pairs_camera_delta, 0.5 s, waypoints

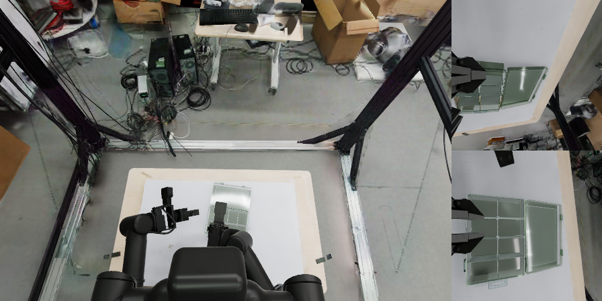R -26 342 1194, 5 9 99, 99 14 -6, 20. L -138 286 1228, 65 4 76, 74 -27 -62, 0. Camera 1329, 0 -47 -88

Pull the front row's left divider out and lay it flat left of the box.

R: position x=-10 y=+6 z=+1 rotation rx=-0.9 ry=+0.5 rz=+0.3 grip=-1 | L: position x=-2 y=+3 z=+1 rotation rx=-0.3 ry=-0.3 rz=+0.2
